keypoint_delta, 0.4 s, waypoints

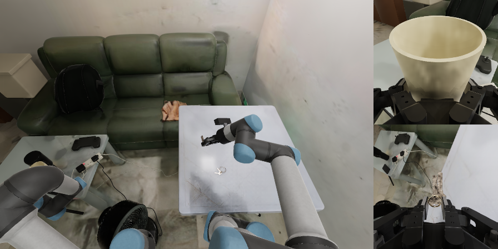R 100 747 467, -59 79 16, 77 49 41, 22. L -862 990 402, -48 51 71, 82 -1 57, 80. Camera 1259, 0 78 62, 100 0 0

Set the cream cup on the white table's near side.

R500500500508505504492495496 L649437542513499489566497558
